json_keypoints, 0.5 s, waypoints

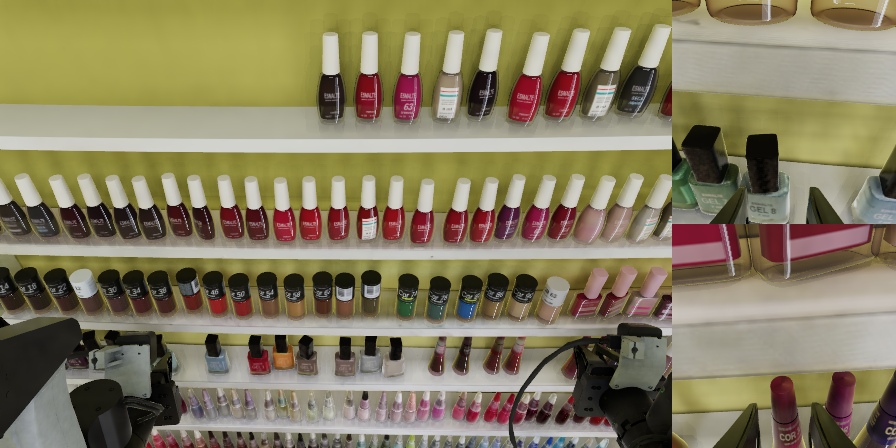R 467 -367 -59, 97 0 -23, -1 -100 -2, 26. L 444 260 -65, 96 9 -26, 9 -100 0, 29. Camera 66 -16 503, 77 3 -63, 2 -100 -1
{"right": {"points": [349.9, -366.6, -31.3, 466.9, -344.3, -58.8, 466.5, -389.9, -59.5]}, "left": {"points": [328.7, 249.4, -34.0, 446.3, 236.1, -65.2, 441.7, 284.8, -65.0]}}

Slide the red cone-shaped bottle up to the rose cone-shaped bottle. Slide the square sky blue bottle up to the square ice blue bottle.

{"right": {"points": [325.9, -333.1, -31.6, 441.8, -309.8, -62.4, 441.8, -355.2, -63.2]}, "left": {"points": [329.0, 211.4, -44.5, 442.7, 177.8, -78.5, 445.2, 235.0, -78.7]}}
